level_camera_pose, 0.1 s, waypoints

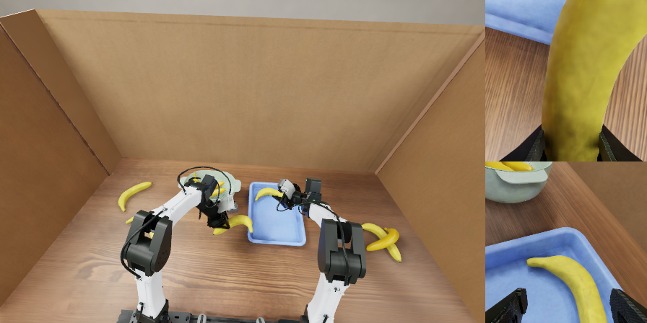R 176 763 534, -66 45 61, 54 -28 79, 58. L -51 789 386, 57 81 -16, 15 -29 -95, 32. Camera 901, 1 72 69, 100 -2 0
R544691383434545561554472579058 L487697346557581484515471405032

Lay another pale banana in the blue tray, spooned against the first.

R538680371416520550548487587058 L494686352577561482507464407000
